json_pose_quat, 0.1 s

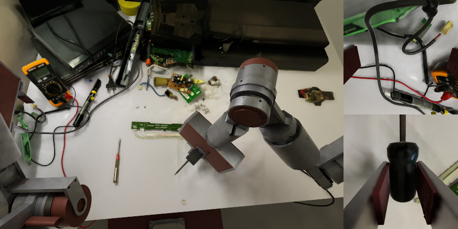R 336 -58 64, -7 8 -99, 76 66 0, 21. L 467 430 81, -1 0 -100, 100 3 -1, 84. Camera 259 77 624, 34 -12 -93, -7 -99 10
{"right": {"position": [0.336, -0.058, 0.064], "rotation": [0.047, -0.415, -0.908, -0.021], "gripper": 0.021}, "left": {"position": [0.467, 0.430, 0.081], "rotation": [0.004, -0.695, -0.719, 0.005], "gripper": 0.084}}

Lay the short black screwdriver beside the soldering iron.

{"right": {"position": [0.341, -0.065, 0.068], "rotation": [0.046, -0.463, -0.885, -0.024], "gripper": 0.000}, "left": {"position": [0.467, 0.431, 0.081], "rotation": [0.005, -0.696, -0.718, 0.005]}}
